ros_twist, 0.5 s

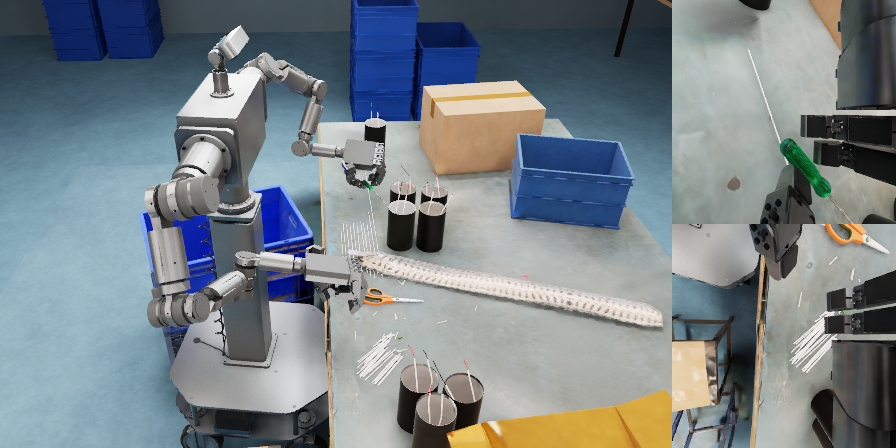R 359 -292 145, -3 -16 -99, -82 57 -6, 60, tips -107 -41 149, -134 -103 149, -113 -124 151, -52 -80 41, -34 -101 42. L 406 506 70, 6 23 -97, 81 56 19, 21, tips -108 61 137, -109 88 135, -78 96 135, -47 83 40, -29 104 40. Camera 503 -1621 1325, -9 82 -56, 99 11 0

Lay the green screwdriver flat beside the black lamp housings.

right_twist: {linear: {x: 0.000, y: 0.000, z: 0.000}, angular: {x: 0.00, y: 0.00, z: 0.00}}
right_gripper: {position: 0.059}
right_thumb: {thumb_x: 0.000, thumb_y: 0.000, thumb_z: 0.000}
right_index: {index_x: 0.000, index_y: 0.000, index_z: 0.000}
right_middle: {middle_x: 0.000, middle_y: 0.000, middle_z: 0.000}
right_ring: {ring_x: 0.000, ring_y: 0.000, ring_z: 0.000}
right_little: {little_x: 0.000, little_y: 0.000, little_z: 0.000}
left_twist: {linear: {x: 0.159, y: 0.000, z: -0.048}, angular: {x: 0.03, y: 0.00, z: 0.37}}
left_gripper: {position: 0.018}
left_thumb: {thumb_x: 0.000, thumb_y: 0.000, thumb_z: 0.000}
left_index: {index_x: 0.000, index_y: 0.000, index_z: 0.000}
left_middle: {middle_x: 0.000, middle_y: 0.000, middle_z: 0.000}
left_ring: {ring_x: 0.000, ring_y: 0.000, ring_z: 0.000}
left_little: {little_x: 0.000, little_y: 0.000, little_z: 0.000}
